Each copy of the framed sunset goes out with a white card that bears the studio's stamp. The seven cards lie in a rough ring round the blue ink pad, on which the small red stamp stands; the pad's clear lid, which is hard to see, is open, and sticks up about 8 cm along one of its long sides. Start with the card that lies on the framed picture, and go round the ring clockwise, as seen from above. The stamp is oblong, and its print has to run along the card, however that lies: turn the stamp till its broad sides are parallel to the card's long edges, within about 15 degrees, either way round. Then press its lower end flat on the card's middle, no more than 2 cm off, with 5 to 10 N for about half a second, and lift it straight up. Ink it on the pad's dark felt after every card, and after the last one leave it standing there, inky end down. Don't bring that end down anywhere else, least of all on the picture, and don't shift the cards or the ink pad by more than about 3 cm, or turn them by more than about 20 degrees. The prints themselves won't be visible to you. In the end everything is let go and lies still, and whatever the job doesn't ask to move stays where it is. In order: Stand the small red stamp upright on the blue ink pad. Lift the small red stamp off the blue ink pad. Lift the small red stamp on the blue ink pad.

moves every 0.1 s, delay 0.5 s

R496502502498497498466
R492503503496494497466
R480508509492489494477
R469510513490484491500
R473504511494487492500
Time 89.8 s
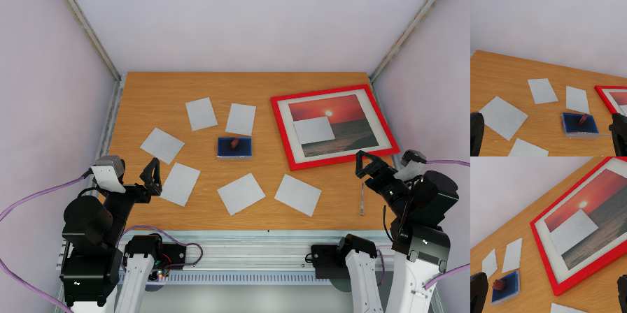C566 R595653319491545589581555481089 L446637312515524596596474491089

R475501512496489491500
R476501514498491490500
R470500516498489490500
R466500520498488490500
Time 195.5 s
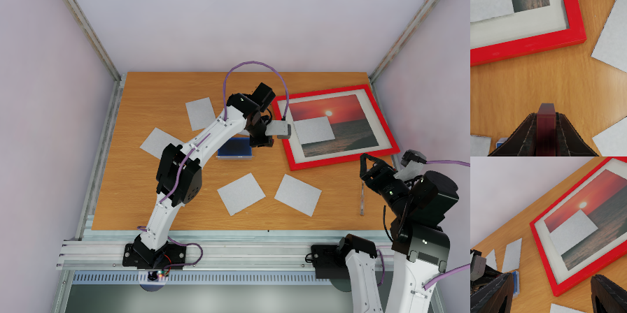C566 R595653319491544589581555481054 L538693348548587496492499400010

L529501465502510500500
L524501472502508500500
L524504469502509500500
L523508468503509500500
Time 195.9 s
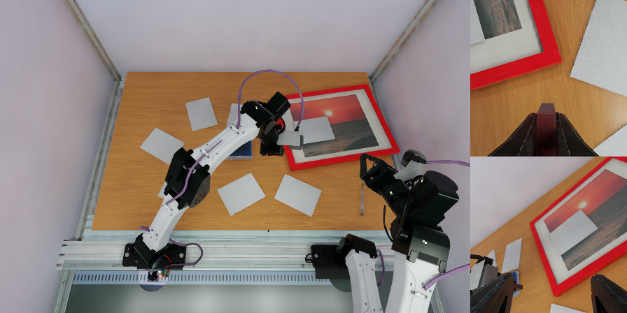C566 R595653319491544589581555481054 L547694340547588491483499401010

L525511463503510500500
L519509470503508500500
L521507467503510499500
L519506468504510498500
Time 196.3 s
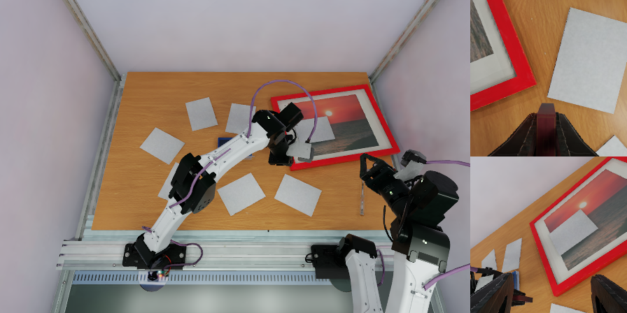C566 R595653319491545589581555481054 L553695330546588487474499403010

L517508467504511499500
L515506471504510499500
L514505481503509497500
L511508491502506497500
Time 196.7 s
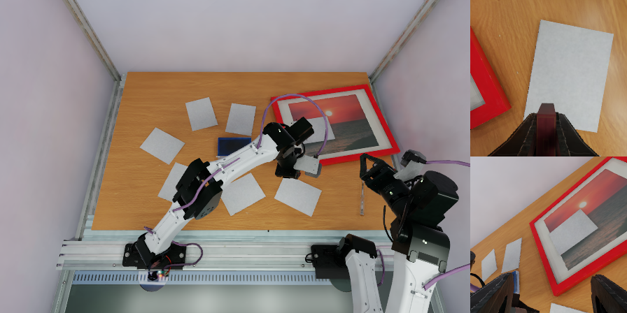C566 R595654319491545589581555480054 L558699320544588482466498406010

L506513498501504498500
L505515500500503498500
L504515499500503498500
L504513499499503498500
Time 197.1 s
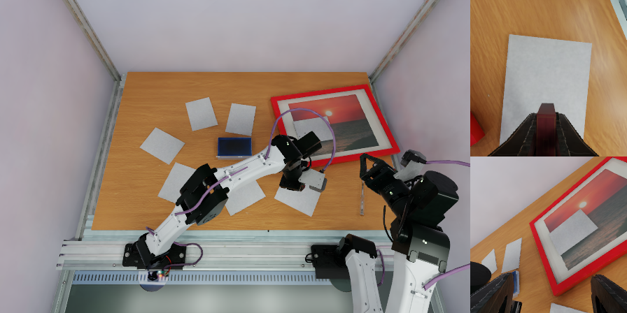C566 R595654319491545589581555480054 L562703311542588479458498409010

L505510499499503498500
L506508499499503497500
L505508499499503498500
L505505498499503497500
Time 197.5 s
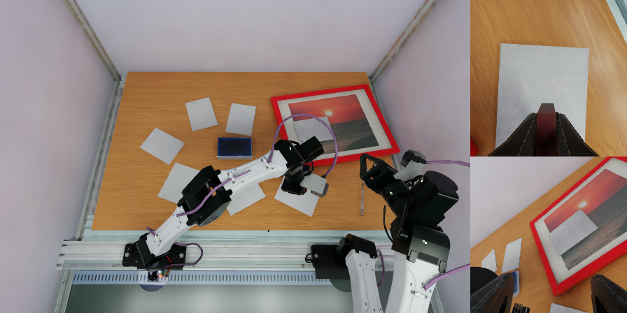C566 R595654319491545589581555480054 L563707311541589479456499410010

L504503498499503498500
L504501497499503498500
L504500497499502498500
L504499497499502498500
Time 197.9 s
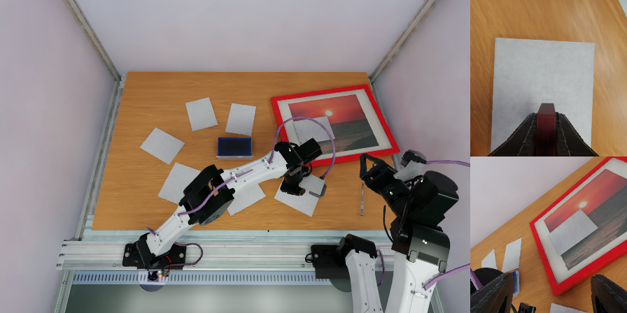C566 R595654319491545589581555480054 L563710311541588478456499410010

L504498497499502498500
L504498496499502498500
L504498496499502498500
L504498497499502498500
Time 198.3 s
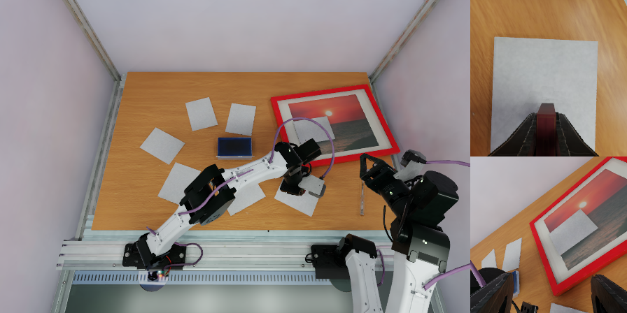C566 R595654319491545589581555480054 L563711312541588478455499411010

L504498497499502498500
L504498497499502498500
L504498497499502498500
L504498496499502498500
L504498497
L503498498
L503498498
L503498499
L507502500
L512506502500502498500
L512512502500502497500
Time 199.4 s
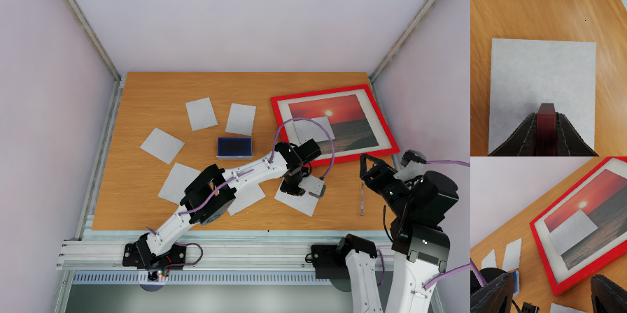C566 R595654319491545589581555480054 L563711311542588477454498411010

L511512502500502497500
L506508500500501498500
L502506499500501499500
L496514497500501503500
L490522495499500507500
L484531493498500510500
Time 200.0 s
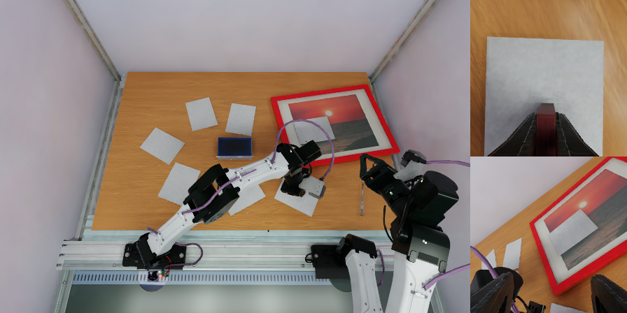C566 R595654319491545589581555480054 L564716312541588476454497411010

L479540492497500514500
L479540492497500513500
L479539492498500514500
L479539492498500514500
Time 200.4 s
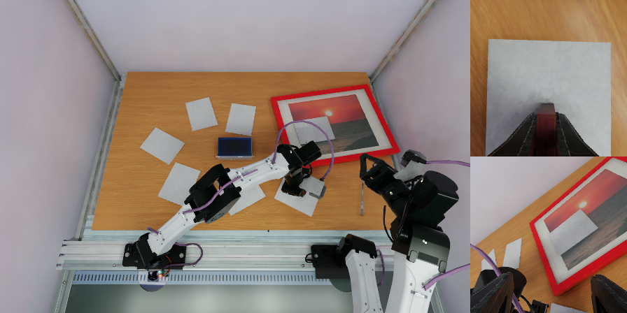C566 R595654319491545589581555480054 L565716312542587476453498411010

L479539492498500514500
L487525494499500509500
L495512496500501504500
L497500497500500502500
L498488498
L500476499501500500500
L502464500
L494454517502495499500
L485446533502491499500
L474456542501489500500
L468462545501489501500
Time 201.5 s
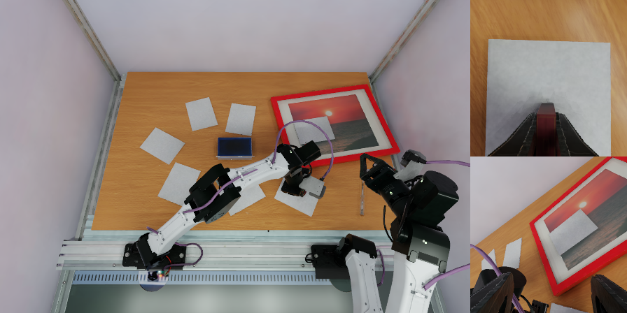C566 R595654319491545589581555480054 L565715312542587475453497412010

L468468541501490501500
L478471524502495501500
L480472520502496500500
L477474521503496500500
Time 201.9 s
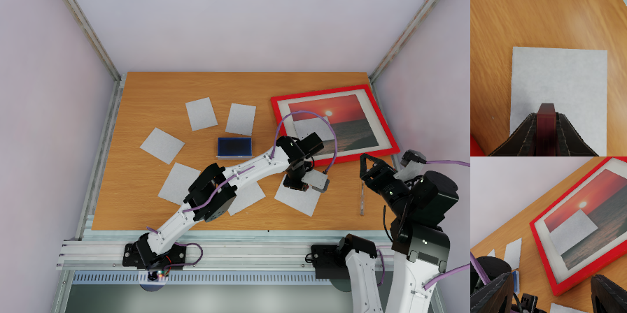C566 R595654319491545589581555480054 L564706319544587478458499409010

L471477527502495500500
L474477525503495499500
L471474525503495499500
L471473522504495498500
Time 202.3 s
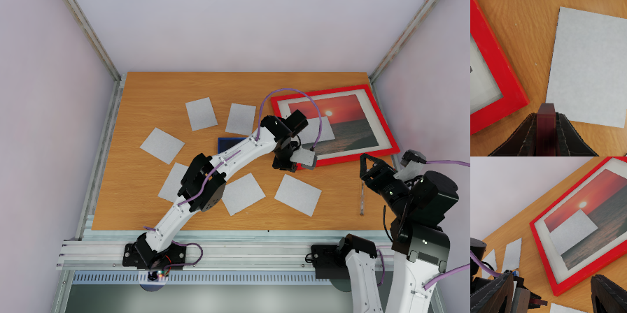C566 R595654319491545589581555480054 L555701332545587482468498405010

L467471522504495499500
L473471516504496498500
L469472517504496498500
L466476515503495499500
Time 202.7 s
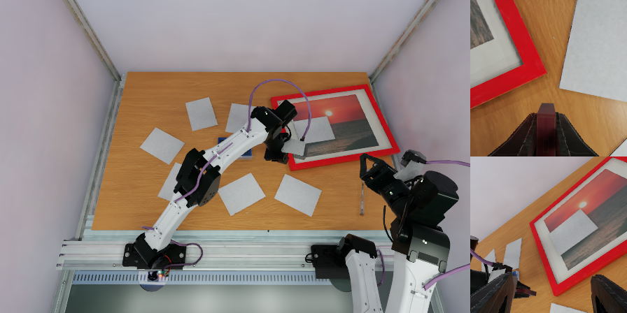C566 R595654319491545589581555480054 L547702341545588485474496403010

L462478516503495499500
L470477513504496498500
L468478513504496498500
L468479512505496498500
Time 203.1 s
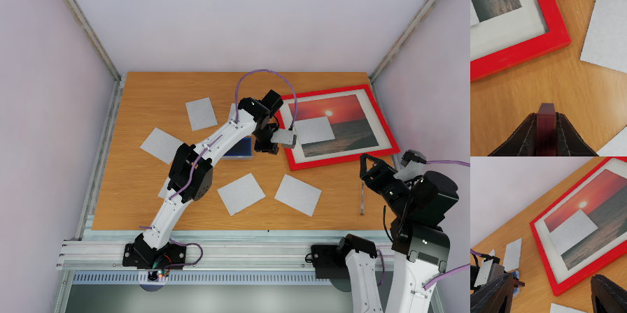C566 R595654319491545589581555480054 L539700348546588488480497402010

L463481513505495498500
L470480511505496497500
L469484512506495497500
L470488510506495497500
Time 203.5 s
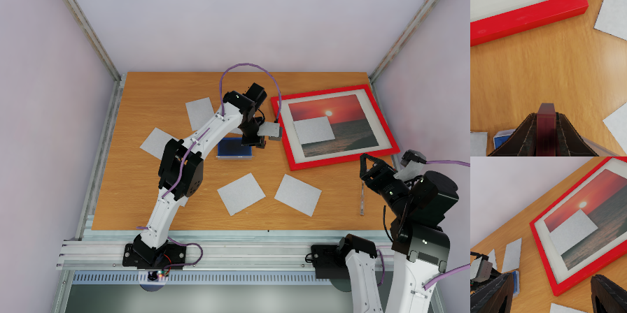C566 R595654319491545589581555480054 L528700354545589490487496401010

L470493508506495498500
L474490509506495498500
L485493510506497497500
L496496507506500496500
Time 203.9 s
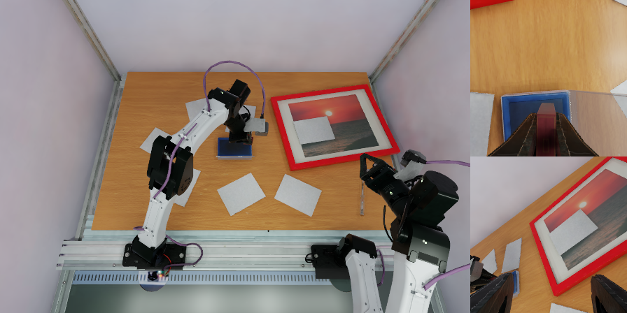C566 R595653319491545589581555480054 L516700358545589493493496400010

L502498504505501496500
L503498502504502496500
L503497502503501496500
L502497502503501497500
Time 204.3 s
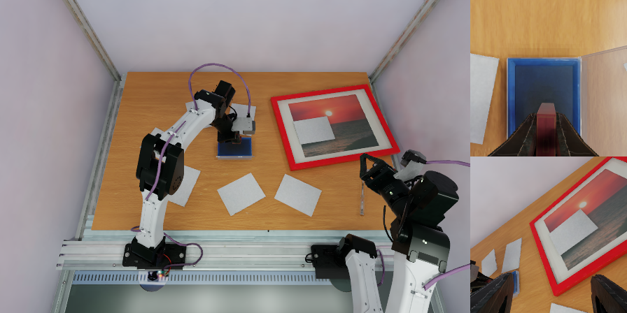C566 R595653319491545589581555480054 L507704360545589496500495400010

L502500501502501497500
L502501501
L502502501
L501502500
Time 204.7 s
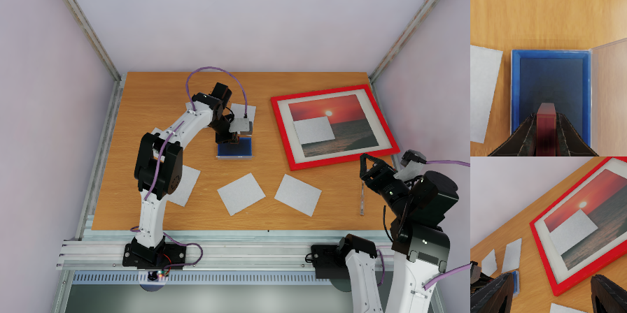C566 R595653319491545589581555480054 L507707361546589497499497400010

hold
L500501498
L501500498
L501499498
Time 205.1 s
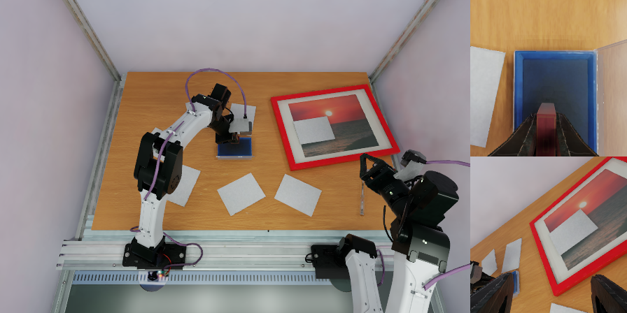C566 R595653319491545589581555480054 L507708362548588498499499400010

L501499498
L501499498
L500499498
L500499498
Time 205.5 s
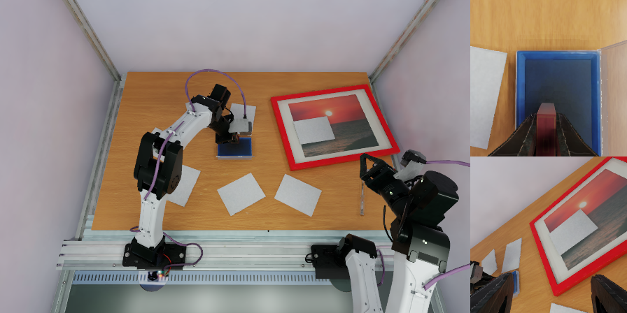C566 R595653319491545589581555480054 L507709362548588499499499400010

L500499498
L500499498
L501498498
L500498499
L500498499
L500498499
L501505498499500499500
L502512498
L500515497498500500500
L499514497
L497517495496500503500
L494520492495500505500
L491525489493500507500
L488532485491499509500
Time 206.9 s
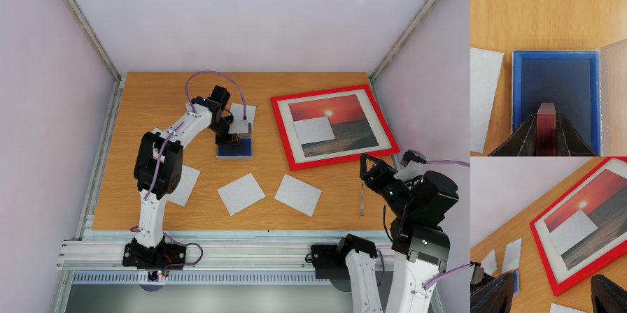C566 R595653319491545589581555480054 L507711361549587498499499400010

L488531486492499509500
L488531486492499509500
L488531485492500509500
L488531486492500509500
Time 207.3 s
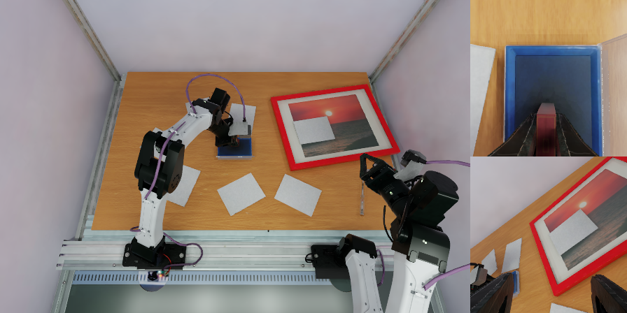C566 R595653319491545589581555480054 L507713361549587497499497400010

L493519491495500506500
L498508496498500503500
L500487499500500501500
L502467502501500500500
L503447497501497500500
L504429493502494499500
L504423478502490499500
L505419465502487500500
L505436470503489500500
L504455464501488502500
L501474462498486503500
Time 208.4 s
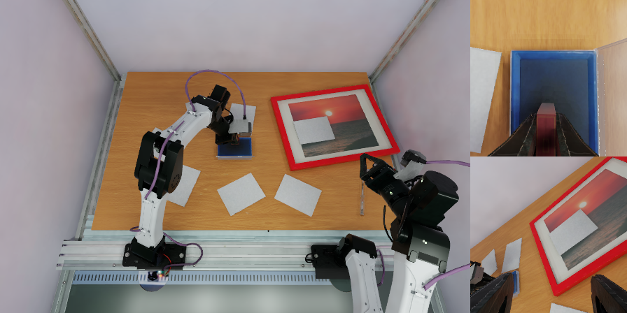C566 R595653319491545589581555480054 L507707362549587497500497400010

L499483460497485504500
L502480460501483503500
L506475461505483501500
L506478462506482500500
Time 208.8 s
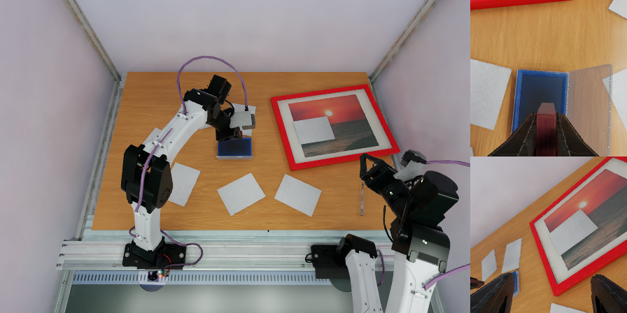C566 R595653319491545589581555480054 L510685354553585505507501400010

L505489465506481500500
L504499468506480500500
L504506471505481500500
L505513477506481500500
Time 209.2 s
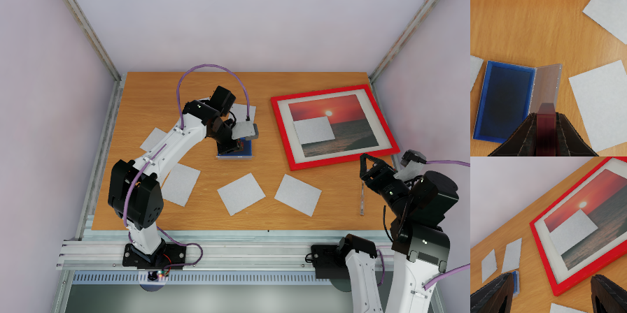C566 R595653319491545589581555480054 L510684339548587505518496402010

L505517483507482499500
L505520487507483498500
L504524494508484497500
L505523501509486496500
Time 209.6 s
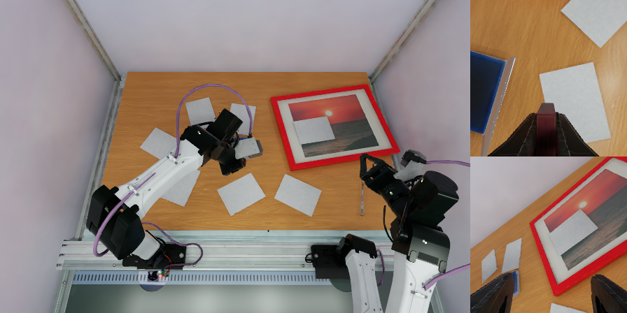C566 R595653319491545589581555480054 L511686324545588511529496404010

L506521506509487496500
L508512509509490496500
L509507511508492495500
L508507511507495496500
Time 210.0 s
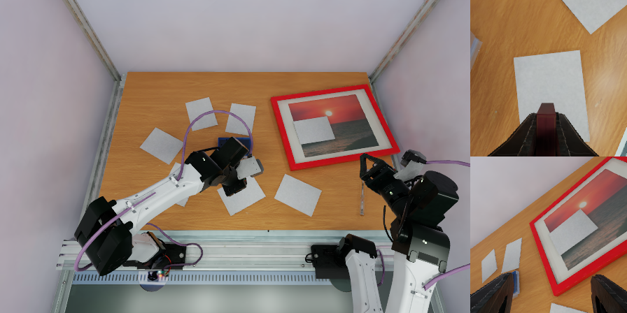C566 R595653319491545589581555480054 L511696314541590514539497408010

L505510510505496497500
L504510509504497499500
L504508508503497499500
L504506507503498499500
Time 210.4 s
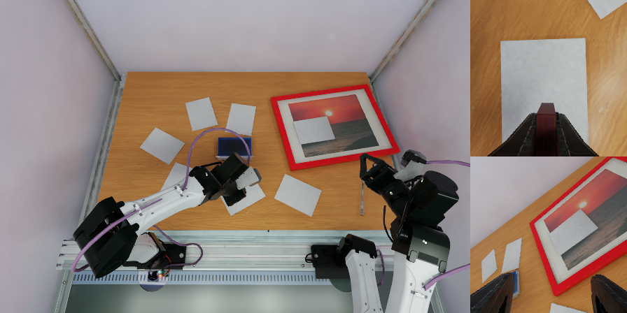C566 R595653318491545589581555480054 L511704313541589519545499411010

L504506506503498499500
L503508505503498499500
L503508505502498499500
L503504505502498499500
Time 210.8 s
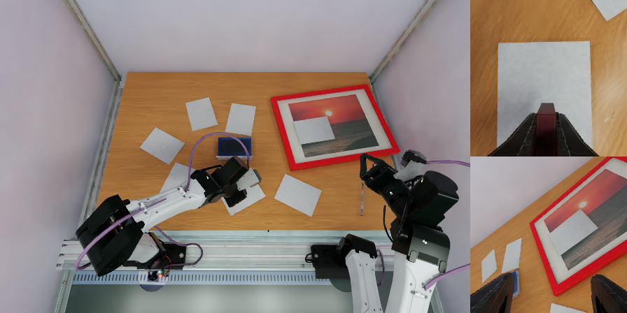C566 R595653318491545589581555480054 L512708313542589520546499411010

L503500505503498499500
L503498505503498499500
L503498505503498499500
L503498505503498499500
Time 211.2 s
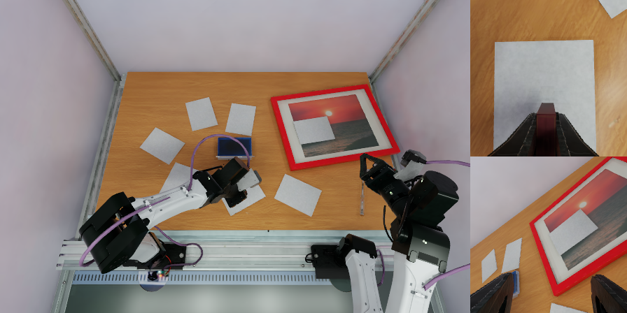C566 R595653318491545589581555480054 L512711313542589520546499411010

L502498505503498499500
L502498504503498499500
L502498504502498499500
L502498504502498499500
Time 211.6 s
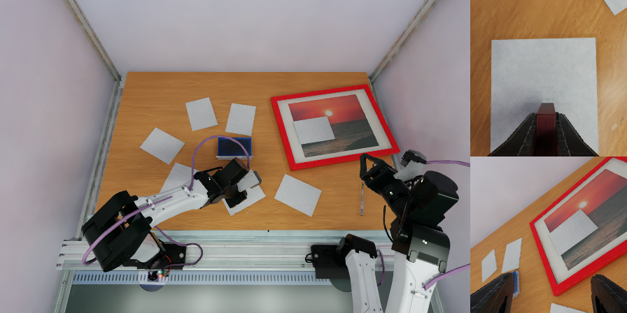C566 R595653318491545589581555480054 L512712313542589520546499411010

L502497504502498499500
L502498504503498499500
L502497505503498499500
L502497505503498500500
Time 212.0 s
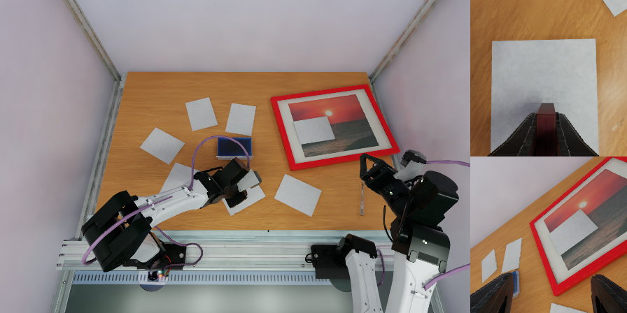C566 R595653318491545589581555480054 L512712313542588520546499411010

L502497505503498500500
L502497505503498499500
L505501508504497499500
L507505511505496499500
L507510511504496499500
L505514509504496500500
L501512506503496501500
L499508504503497501500
L493510501501496504500
L487516497499496507500
L481523491496497511500
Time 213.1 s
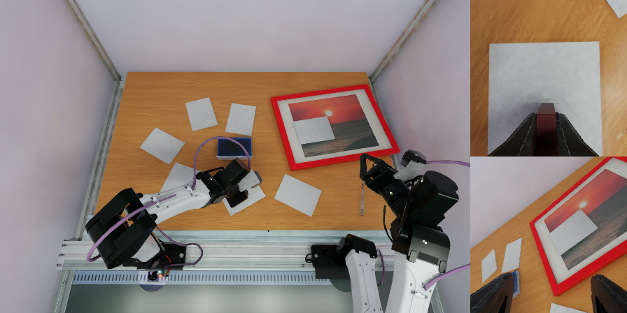C566 R595653318491545589581555480054 L513715314542588520546498411010

L474529486494497514500
L475529486494497514500
L475528486494497514500
L475528486494497514500
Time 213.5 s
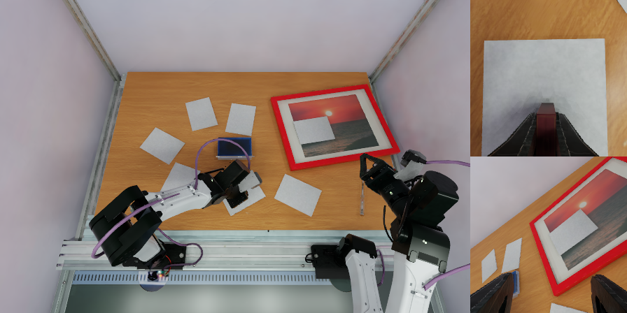C566 R595653318491545589581555480054 L513716314543588521546498411010

L475528487494496514500
L484518494498497509500
L493508501501497504500
L497488503502497502500
L501468506503498500500
L501447507503499500500
L502428511504501499500
L502417520505503498500
L496420523504505500500
L489434531501509503500
L486445536500512505500
L486466539499514505500
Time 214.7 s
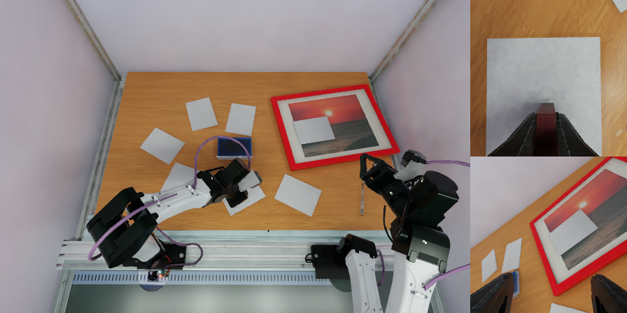C566 R595653318491545589581555480054 L514708315542588520546498411010

L487484537498515506500
L488494531498515506500
L491499532499515504500
L493500535501515502500
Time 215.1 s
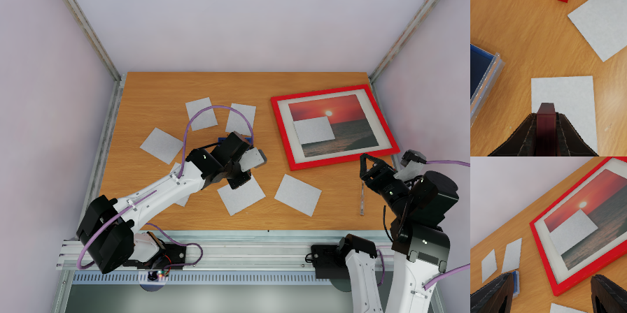C566 R595653318491545589581555480054 L514684327547585523542501409010

L494503535502514501500
L495511534502514501500
L497517532502513501500
L498519530502513500500
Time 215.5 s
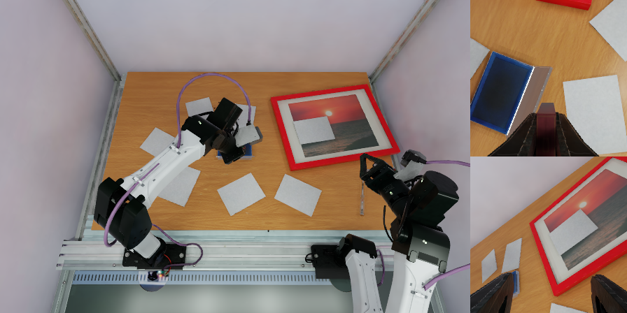C566 R595653318491545589581555480054 L510682341545588515532500405010

L499525525502512500500
L500526520502510500500
L501525516503509499500
L504517515504507498500
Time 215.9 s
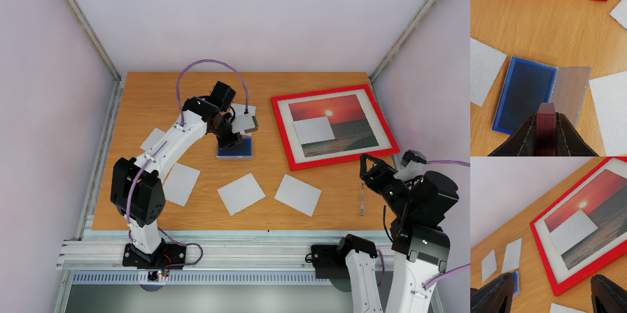C566 R595653318491545589581555480054 L508687352546588510522500402010

L505514513504505497500
L504512510503504497500
L504512507502503498500
L503514504
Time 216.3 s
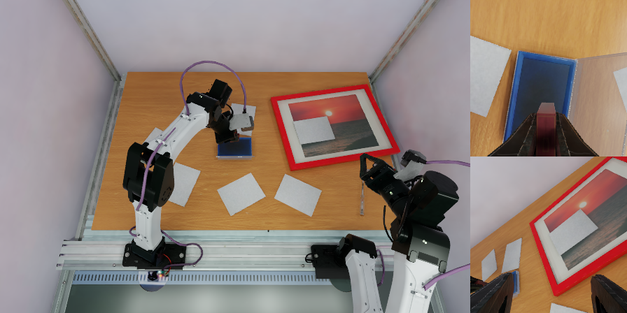C566 R595653318491545589581555480054 L506698358545589504513497401010

L501514502
L501513502500501499500
L501511502
L501511503499501498500
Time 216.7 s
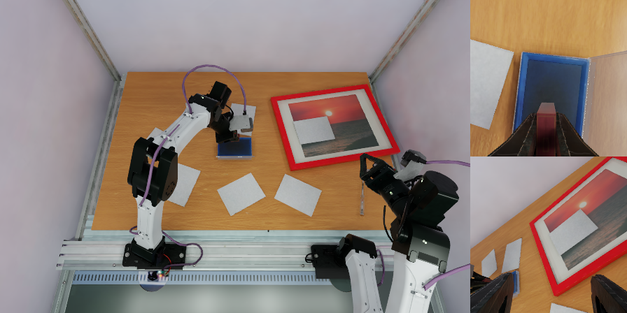C566 R595653318491545589581555480054 L507702361547588504509500400010

L501511502
L501509502
L501505501
L501502500
